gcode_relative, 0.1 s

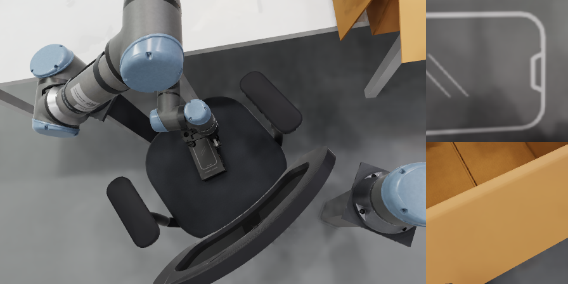R 376 -537 413, 45 -2 -89, -1 -100 2, 88. L 60 96 -270, 3 4 -100, 67 74 4, 52. Camera -162 -254 833, 17 30 -94, 40 -89 -21

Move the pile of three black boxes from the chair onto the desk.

T2 G91 G1 X-3.2 Y4.9 Z0.2 A0.0 B0.0 C1.3 S52.6
